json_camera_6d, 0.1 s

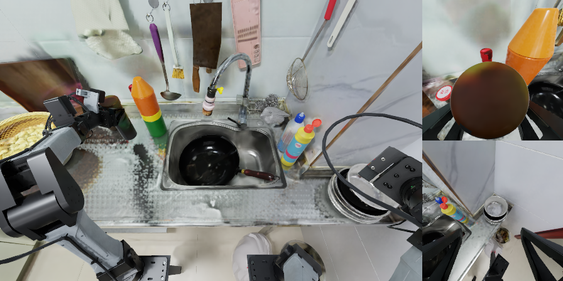R 368 79 322, 61 -1 79, 62 63 -47, 97. L -386 -125 693, 28 -50 82, 96 23 -19, 69. Camera 695, -2 -60 -80
{"right": {"position": [0.368, 0.079, 0.322], "rotation": [0.489, -0.779, -0.393, 0.620, 0.627, -0.472], "gripper": 0.097}, "left": {"position": [-0.386, -0.125, 0.693], "rotation": [0.090, -0.834, -0.545, 0.955, 0.228, -0.190], "gripper": 0.069}}

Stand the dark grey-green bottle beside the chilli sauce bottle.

{"right": {"position": [0.368, 0.079, 0.322], "rotation": [0.488, -0.780, -0.391, 0.620, 0.626, -0.474], "gripper": 0.098}, "left": {"position": [-0.427, -0.219, 0.684], "rotation": [0.101, -0.753, -0.651, 0.979, 0.190, -0.068], "gripper": 0.046}}
